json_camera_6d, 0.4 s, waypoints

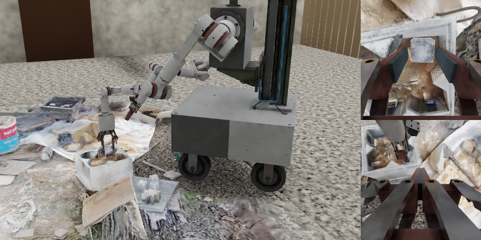R -293 -12 2141, -54 84 9, -38 -34 86, 0. L -391 151 2093, 0 94 35, 92 -14 37, 46. Base. Camera 995, 0 -94 -34
{"right": {"position": [-0.293, -0.012, 2.141], "rotation": [-0.749, -0.431, -0.503, -0.383, -0.338, 0.860], "gripper": 0.000}, "left": {"position": [-0.391, 0.151, 2.093], "rotation": [-0.392, -0.325, 0.861, 0.920, -0.139, 0.366], "gripper": 0.046}, "base": [0.000, 0.000, 0.000]}

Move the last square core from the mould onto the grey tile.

{"right": {"position": [-0.293, -0.013, 2.140], "rotation": [-0.748, -0.431, -0.505, -0.385, -0.337, 0.859], "gripper": 0.000}, "left": {"position": [-0.392, 0.159, 2.095], "rotation": [-0.386, -0.326, 0.863, 0.922, -0.134, 0.362], "gripper": 0.044}, "base": [0.000, 0.000, -0.001]}
